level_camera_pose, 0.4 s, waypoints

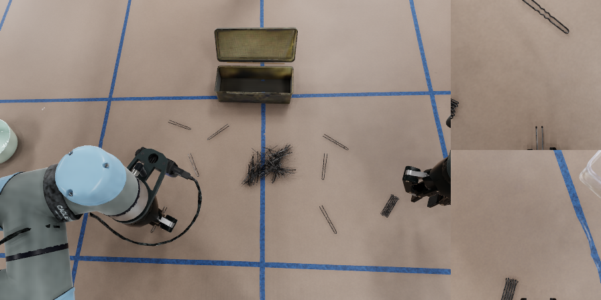R 312 643 154, 0 100 0, 92 0 -40, 26. L -221 693 135, 0 100 0, 89 0 -45, 20. Camera 706, -10 92 39, 99 10 0
R578661289500600500592500460026 L445673284500600500589500455020

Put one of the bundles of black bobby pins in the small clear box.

R562661280500600500579500439026 L445673284500600500589500455021
